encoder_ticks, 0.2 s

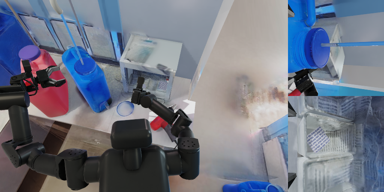R joints -46 -14 55 -77 -89 20 -78, 597 -75 58, 63 -24 -74, -35 -94 0, 91. L joints -37 62 4 -93 46 44 -73, 499 361 445, 44 -87 -22, -89 -45 -1, 95. Camera -125 -37 1185, 52 -4 -85, -8 -100 0
1527,1888,2679,1171,1030,2272,1163,91,1624,2751,2089,994,2567,2548,1216,95

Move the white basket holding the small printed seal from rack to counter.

1526,1896,2673,1196,1014,2280,1168,98,1624,2751,2089,994,2567,2548,1216,95
